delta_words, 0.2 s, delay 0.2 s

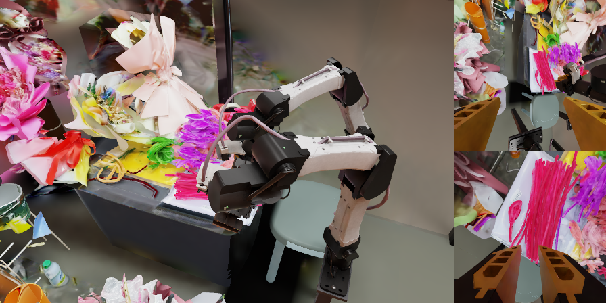R 31 783 753, -35 94 -3, -19 -4 98, 23. L -5 612 509, -40 75 53, 32 -43 84, 94. Camera 931, -1 68 73, 100 1 0

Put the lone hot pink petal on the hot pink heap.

R right 6 down 26 near 37 tipnear 3 cw 2 tipright 4 close 1 L up 1 tipaway 0
